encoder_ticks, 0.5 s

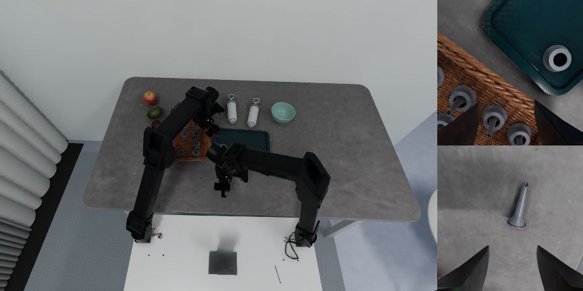R joints 57 105 76 -49 -4 148, 200 24 71, 3 22 -98, -100 1 -3, 42. L joints -28 132 127 -75 2 22, 431 77 103, 12 -10 -99, -75 -66 -2, 47. Camera -185 22 953, 54 0 -84, 2 -100 1
2696,3241,2914,1494,2003,3729,42,1732,3554,3494,1198,2073,2301,47

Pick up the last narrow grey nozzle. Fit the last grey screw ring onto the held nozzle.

2706,3265,2938,1454,2021,3843,42,1641,3661,3627,1134,2099,2513,48
